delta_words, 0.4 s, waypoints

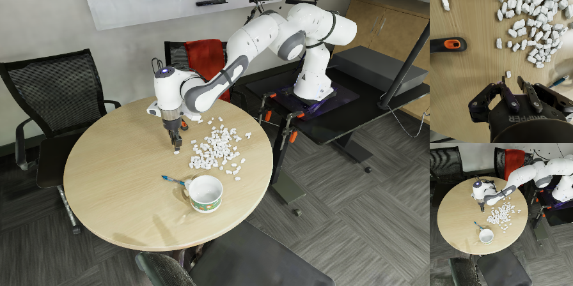R -165 723 737, 0 100 0, 43 0 -90, 39. Camera 776, 1 69 72, 100 -1 0

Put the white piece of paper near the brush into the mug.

R left 2 down 17 away 1 ccw 3 open 1
